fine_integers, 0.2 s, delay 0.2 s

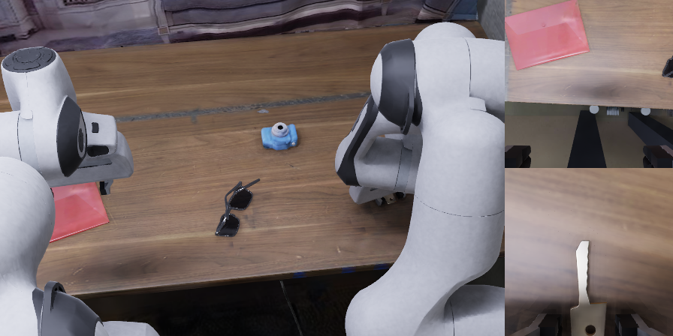R 450 -353 11, 0 0 -100, 24 -97 0, 36. L 323 259 297, -2 -1 -100, 4 -100 1, 78. Camera -350 52 1148, 63 -8 -78, -13 -99 0
45005,-35342,1083,31147,3835,12,3601,32347,25889,29677,31320,557,-351,7800

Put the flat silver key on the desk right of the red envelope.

45000,-35311,906,31148,3855,49,1940,32345,25889,29676,31320,557,-352,7800
